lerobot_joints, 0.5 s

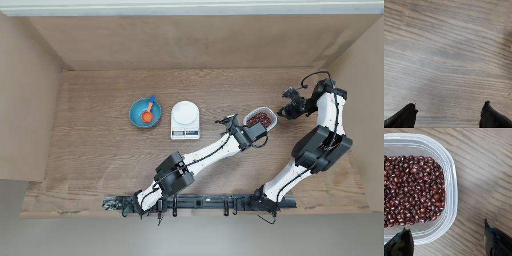R joints -29 124 107 -70 -23 -60, 405 -411 135, 24 33 -91, 53 -83 -17, 46. L joints -61 126 111 -60 -20 -73, 285 -147 132, 42 -2 -91, 21 -97 12, 45. Camera 38 26 912, 35 1 -94, -2 -100 -1
{"right_j1.pos": -29.2, "right_j2.pos": 123.8, "right_j3.pos": 107.2, "right_j4.pos": -70.2, "right_j5.pos": -23.4, "right_j6.pos": -59.9, "right_grip.pos": 50, "left_j1.pos": -61.3, "left_j2.pos": 126.3, "left_j3.pos": 110.7, "left_j4.pos": -60.3, "left_j5.pos": -20.5, "left_j6.pos": -72.5, "left_grip.pos": 49}

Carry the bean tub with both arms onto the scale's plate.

{"right_j1.pos": -28.3, "right_j2.pos": 124.9, "right_j3.pos": 106.5, "right_j4.pos": -68.5, "right_j5.pos": -22.6, "right_j6.pos": -59.4, "right_grip.pos": 49, "left_j1.pos": -61.5, "left_j2.pos": 128.5, "left_j3.pos": 111.7, "left_j4.pos": -58.9, "left_j5.pos": -23.1, "left_j6.pos": -75.2, "left_grip.pos": 49}
